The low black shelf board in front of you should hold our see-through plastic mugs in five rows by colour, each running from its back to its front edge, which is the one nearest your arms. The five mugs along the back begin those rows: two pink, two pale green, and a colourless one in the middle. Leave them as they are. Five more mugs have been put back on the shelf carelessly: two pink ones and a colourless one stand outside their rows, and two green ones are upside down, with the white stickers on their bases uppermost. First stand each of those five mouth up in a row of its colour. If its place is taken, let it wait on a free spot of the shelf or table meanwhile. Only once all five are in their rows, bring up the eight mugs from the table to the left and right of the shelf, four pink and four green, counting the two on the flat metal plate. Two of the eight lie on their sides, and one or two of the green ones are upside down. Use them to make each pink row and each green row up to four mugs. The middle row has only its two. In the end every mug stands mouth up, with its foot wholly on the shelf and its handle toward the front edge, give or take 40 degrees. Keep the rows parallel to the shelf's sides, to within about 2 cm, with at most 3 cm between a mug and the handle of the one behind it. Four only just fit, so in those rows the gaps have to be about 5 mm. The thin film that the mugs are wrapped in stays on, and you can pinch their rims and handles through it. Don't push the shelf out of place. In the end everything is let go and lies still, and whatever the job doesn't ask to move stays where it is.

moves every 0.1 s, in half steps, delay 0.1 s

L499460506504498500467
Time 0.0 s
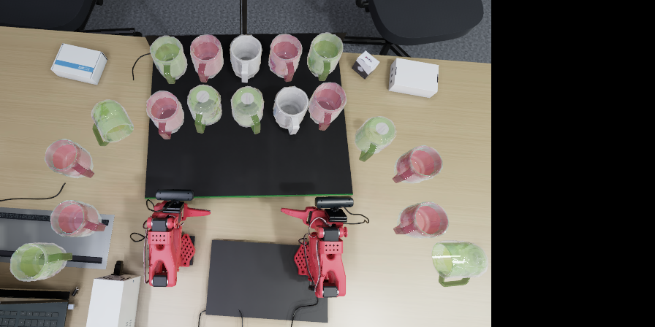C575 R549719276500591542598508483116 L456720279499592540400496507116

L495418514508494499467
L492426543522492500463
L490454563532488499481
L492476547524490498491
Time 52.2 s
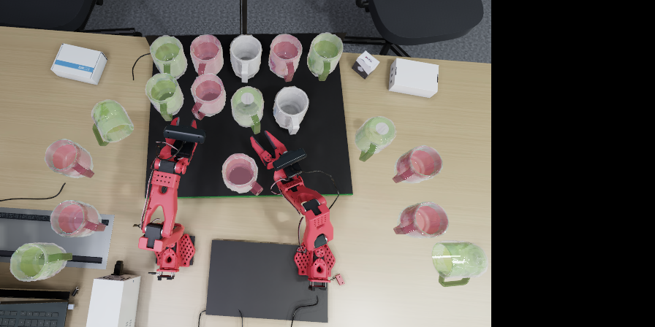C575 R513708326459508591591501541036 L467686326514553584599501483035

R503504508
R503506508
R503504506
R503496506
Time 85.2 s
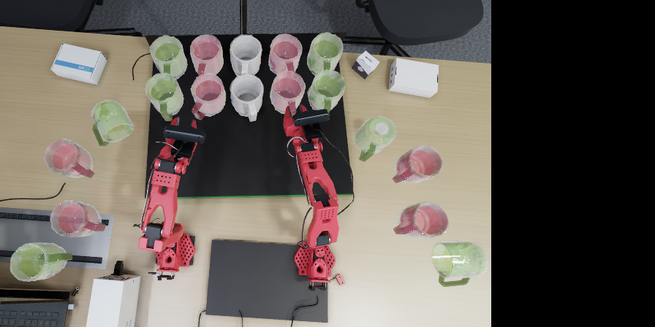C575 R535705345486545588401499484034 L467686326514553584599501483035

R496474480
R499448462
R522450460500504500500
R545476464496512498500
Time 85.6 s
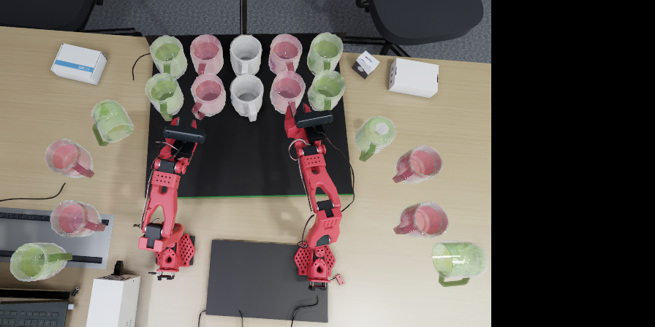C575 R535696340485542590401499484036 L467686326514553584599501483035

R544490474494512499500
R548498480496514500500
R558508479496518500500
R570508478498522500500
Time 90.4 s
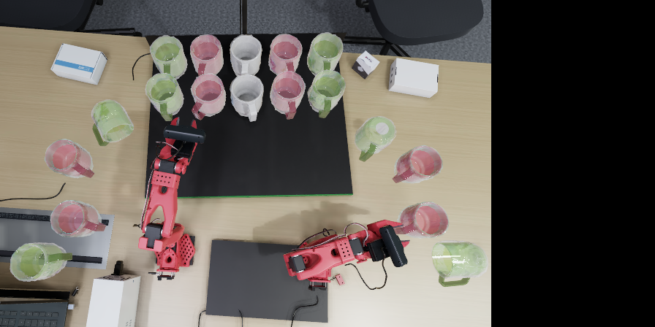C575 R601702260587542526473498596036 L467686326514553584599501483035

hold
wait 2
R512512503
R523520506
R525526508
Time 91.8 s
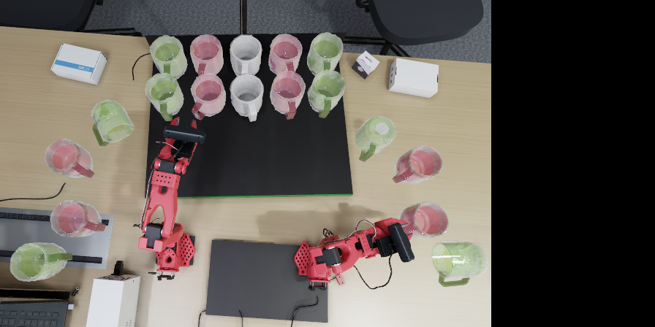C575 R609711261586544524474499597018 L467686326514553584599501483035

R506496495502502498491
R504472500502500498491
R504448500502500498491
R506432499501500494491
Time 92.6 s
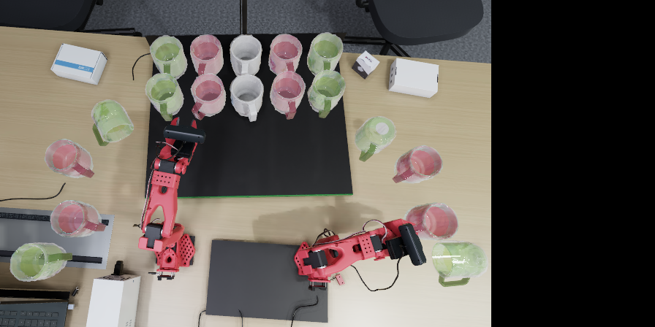C575 R609702260585549521476499597011 L467686326514553584599501483035

R506484501503500492491
R504484502503500492491
R504484502503500492491
R504488500
R504492500
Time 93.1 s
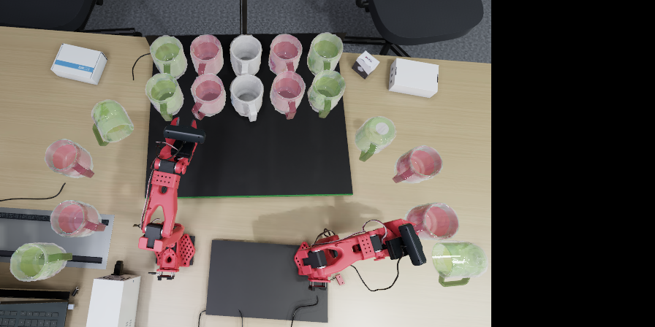C575 R609701260585548521476499597011 L467686326514553584599501483035

R502494500
hold
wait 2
R496460522500490500491
R492418545500478500491
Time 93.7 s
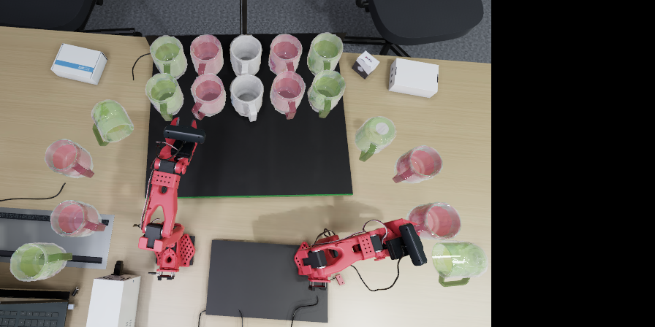C575 R609699260585547522476499597011 L467686326514553584599501483035

R487398561502470496491
R483406562502470498491
R476446566500468502491
R472474567500466500491
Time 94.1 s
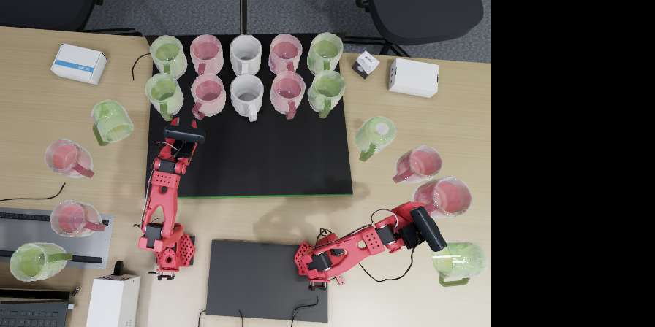C575 R607682270581546536460499592011 L467686326514553584599501483035

R478498548496476504491
R474500545498476504491
R465500555498470502491
R470502547498474502491
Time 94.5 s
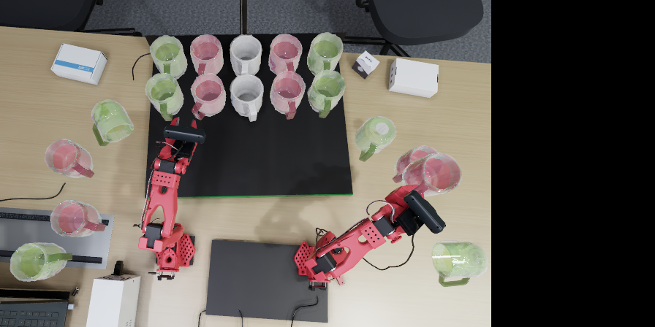C575 R601678283571545554440499580011 L467686326514553584599501483035

R468502541498476502491
R456500550498470502491
R464502543498474502491
R463502537496476502491
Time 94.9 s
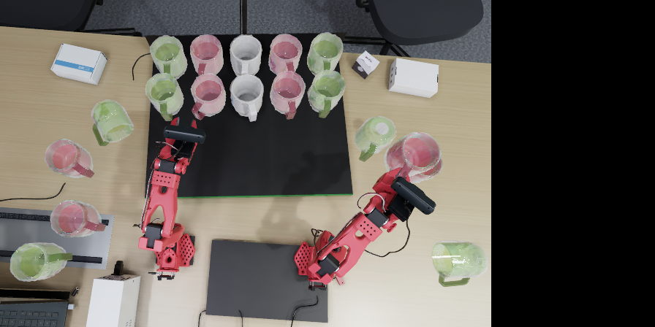C575 R593677292560545566426499567011 L467686326514553584599501483035

R450502545496470502491
R457502536498474502491
R459504530498478502491
R445502537498470502491
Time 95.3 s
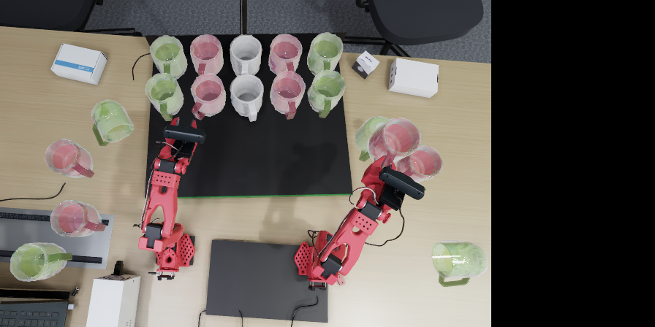C575 R585677299548545575416500554011 L467686326514553584599501483035

R453502532496474502491
R454512526496476502491
R442522527498472500491
R448522525498474500491
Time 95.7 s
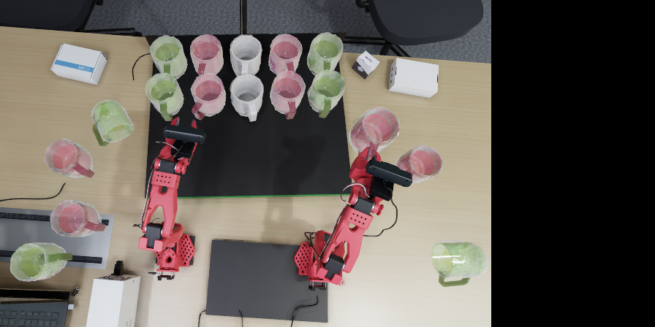C575 R575677305533546583407500537011 L467686326514553584599501483035

R451526516496476500491
R441532517498472500491
R443534515496474502491
R445534511496476502491
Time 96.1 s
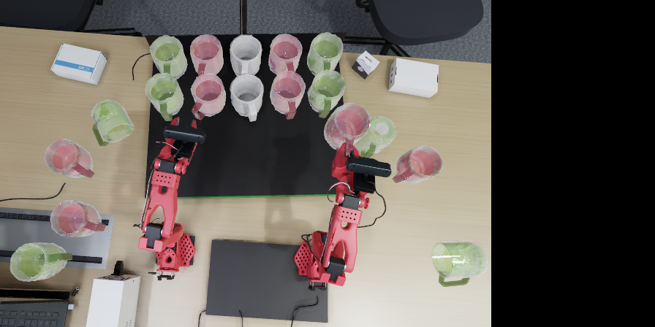C575 R565682309519546587402500522011 L467686326514553584599501483035

R439534510498472500491
R440534507498474500491
R442534503496476500491
R438536500496472500491
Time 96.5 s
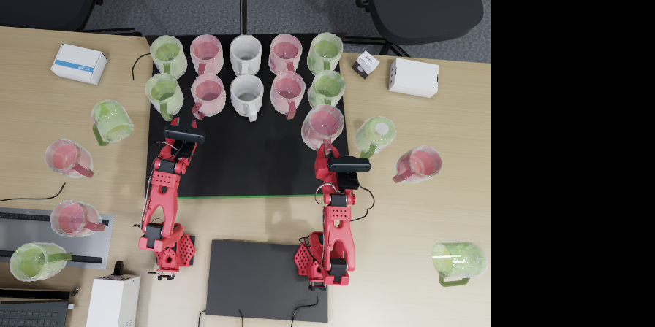C575 R552688311502546589400500502011 L467686326514553584599501483035

R442532499498474500491
R456540500498480500491
R464544499496484500491
R468548499492486499491
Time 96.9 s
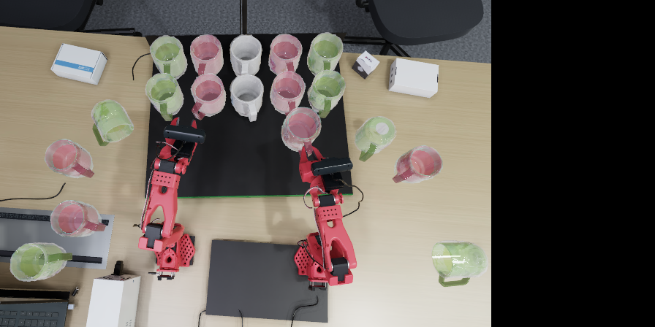C575 R542694312488544589401500486011 L467686326514553584599501483035

R482540502494492501491
R492536503
R496532502
R498526502
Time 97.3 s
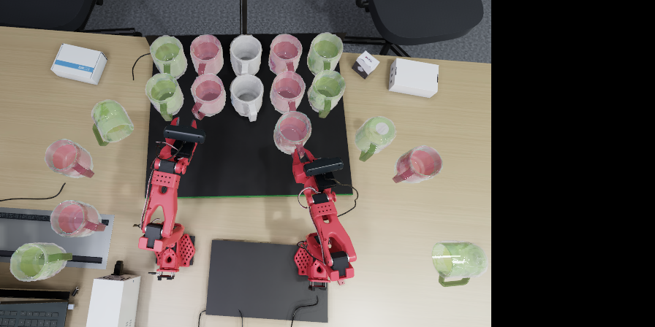C575 R539700313484545588402500482011 L467686326514553584599501483035

R498522500
R496520500
R498522502
R498522502
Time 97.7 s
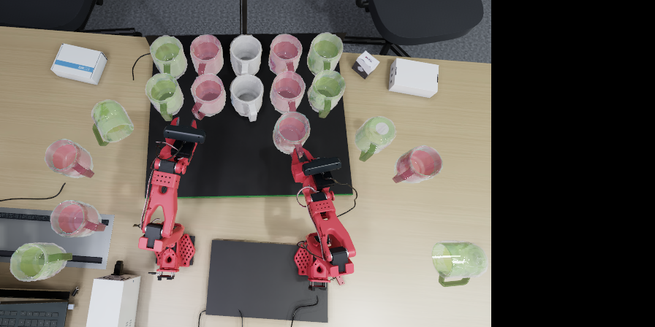C575 R539703314484545588402500482011 L467686326514553584599501483035

R498522502
R498516498
R498510496
R498510496
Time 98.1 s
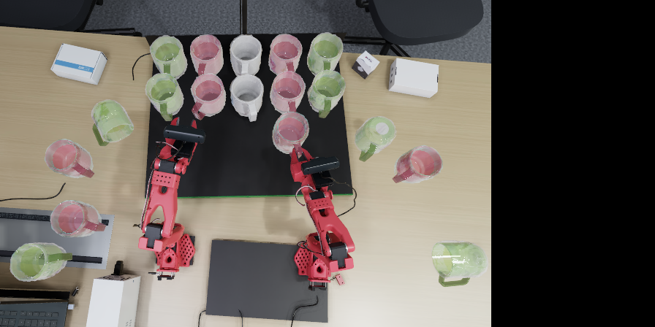C575 R539705314484545588402500482011 L467686326514553584599501483035

R498508496
R498508496
R498508496
R498506498
R500504498
hold
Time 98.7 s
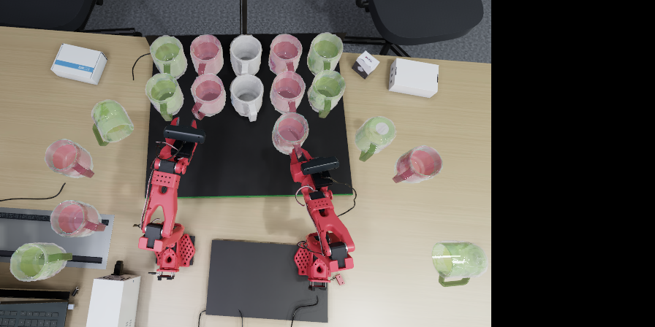C575 R538705314484546587402500482011 L467686326514553584599501483035

hold
R492504497500496500527
R482504496500492500527
R486502497500494500522
R498504498498498498506
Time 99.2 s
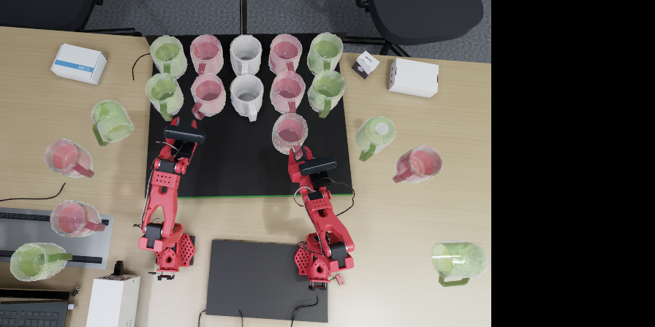C575 R536705314481545587402500479033 L467686326514553584599501483035

R504476482
R509448463
R525446470504508500500
R543454484508518501500
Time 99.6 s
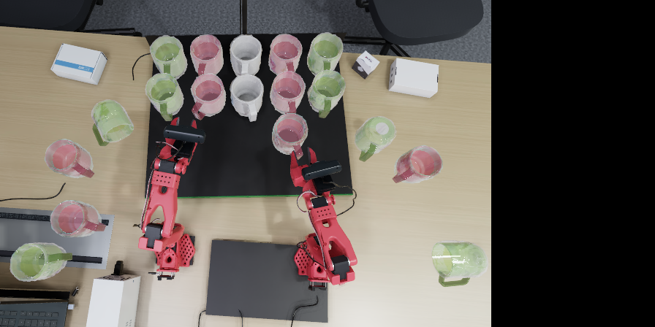C575 R537697310481543588402500479036 L467686326514553584599501483035

R560480503512528501500
R568504514518532502500
R545516510508520501500
R545524504504520500500
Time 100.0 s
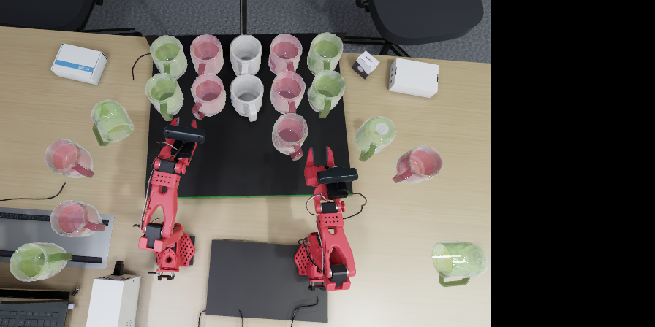C575 R548692310495532595400500495036 L467686326514553584599501483035

R563524508512528499500
R549526504506520499500
R548524500506520499500
R564524498512526497500
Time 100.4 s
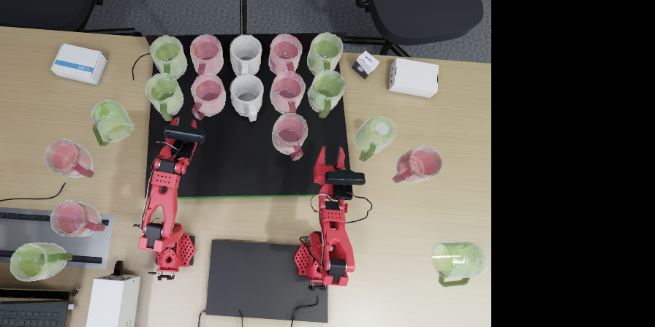C575 R557695312509524597400500510036 L467686326514553584599501483035

R548526496504520500500
R548524494506520497500
R564524492512526495500
R549524492506522497500
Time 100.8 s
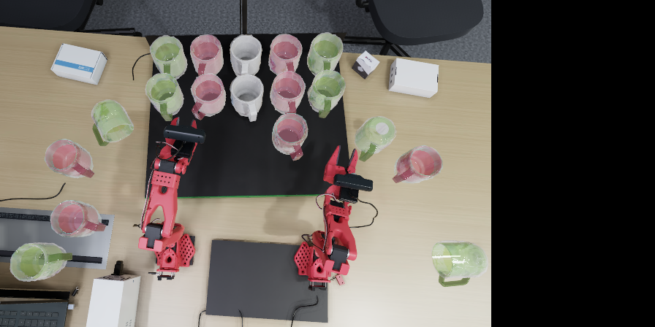C575 R569698312525514596403499526036 L467686326514553584599501483035

R549522488506520497500
R559524485510524495500
R551522485508522495500
R531524491506514495500
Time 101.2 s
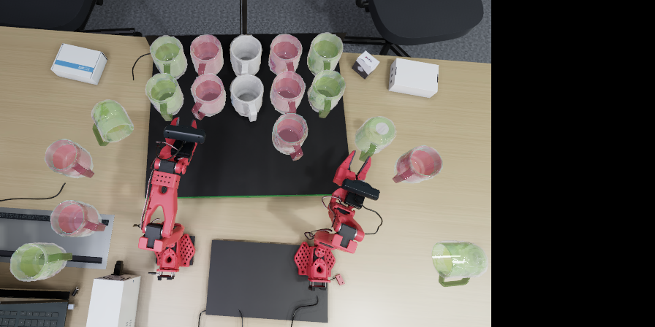C575 R579703310540507591408499540036 L467686326514553584599501483035

R522530494504510498500
R518532494500508500500
R516524495500506498500
R514520495
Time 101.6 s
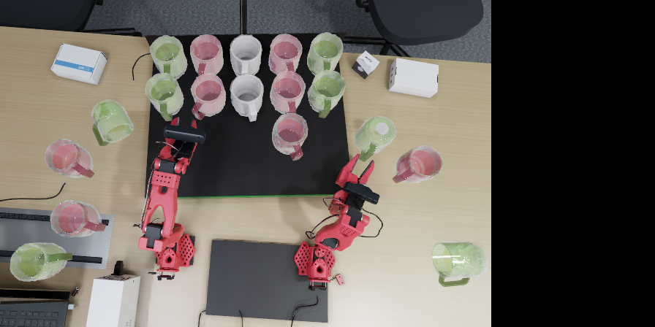C575 R583708309545504589411499545036 L467686326514553584599501483035

R512518495500504498500
R510516495
R510514497500504500500
R510516497
